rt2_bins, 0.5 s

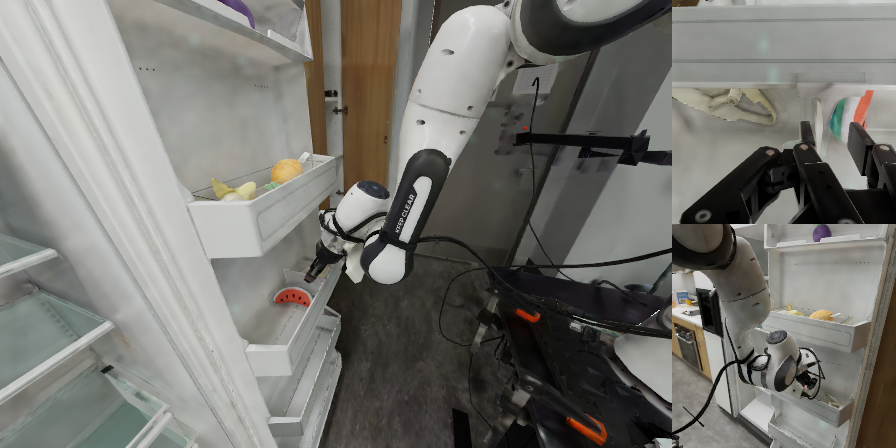R 686 -61 95, 53 -4 -85, -1 100 -6, 31. Camera 412 369 521, 35 -82 -45, -92 -38 -3

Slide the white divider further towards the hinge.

0 128 128 127 128 128 127 166
